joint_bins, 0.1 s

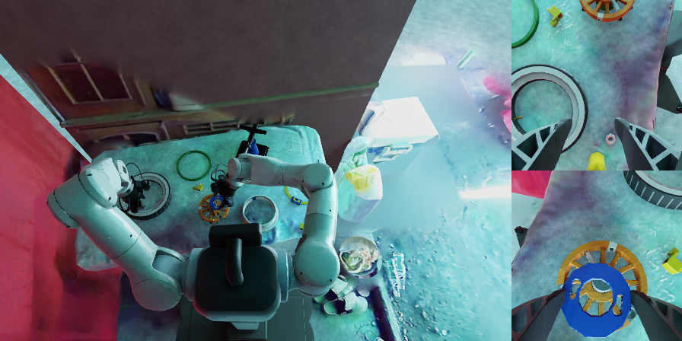R joints -6 -73 -21 -78 47 21 43, 390 92 103, -14 47 -87, 95 30 0, 67. L joints -61 -64 112 -104 -74 -10 -38, 349 379 213, 4 -13 -99, -97 -24 0, 44. Camera -169 -33 1320, 50 -3 -86, -5 -100 0

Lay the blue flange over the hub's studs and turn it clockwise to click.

128 125 128 132 127 125 130 166 128 128 128 128 128 128 128 139
